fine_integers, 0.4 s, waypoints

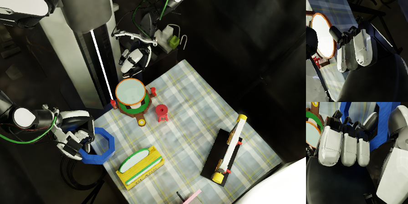R 326 -286 98, 36 -39 -85, 23 -85 48, 17, tips 45 93 66, 46 50 71, 24 75 6, 38 73 -9, 50 73 -26. L 134 1 39, 67 -74 -4, -6 0 -100, 22, tips 38 -96 71, 39 -47 73, 23 -73 11, 38 -72 -3, 48 -73 -18. Camera 631 -245 924, -34 26 -90, 61 79 0
32632,-28566,9763,26120,4281,4146,1664,4481,9297,6568,4561,4998,7108,2392,7546,561,3821,7290,-871,4965,7269,-2597,13404,134,3854,-7540,18343,-17899,2217,3848,-9632,7126,3894,-4733,7338,2306,-7279,1142,3811,-7249,-347,4765,-7314,-1826

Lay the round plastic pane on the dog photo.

32631,-28550,9743,26119,4289,4142,0,4488,9312,6563,4562,4988,7112,2393,7546,561,3821,7290,-871,4966,7270,-2595,17783,-954,3772,-7622,18378,-17799,2805,3853,-9586,7113,3895,-4814,7308,2303,-7279,1138,3811,-7249,-348,4764,-7314,-1826
